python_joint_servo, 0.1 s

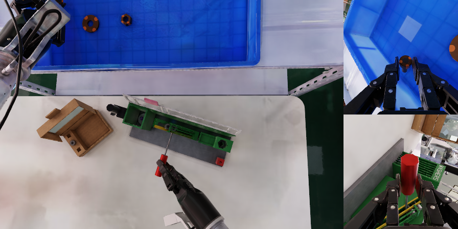R joints 37 -70 -77 75 -79 18 -83, 385 114 106, 60 66 -45, 13 48 87, 21. L joints -98 54 70 -49 127 34 -56, 784 355 367, 85 2 -53, -44 -52 -73, 19. Camera 470 4 870, 10 11 -99, 5 -99 -11
right.servo_j([0.648, -1.215, -1.353, 1.305, -1.378, 0.314, -1.448])
right.gripper.move(0.021)
left.servo_j([-1.717, 0.948, 1.225, -0.861, 2.222, 0.599, -0.971])
left.gripper.move(0.019)

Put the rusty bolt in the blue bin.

right.gripper.move(0.000)
left.servo_j([-1.716, 0.948, 1.226, -0.864, 2.220, 0.598, -0.968])
left.gripper.move(0.006)
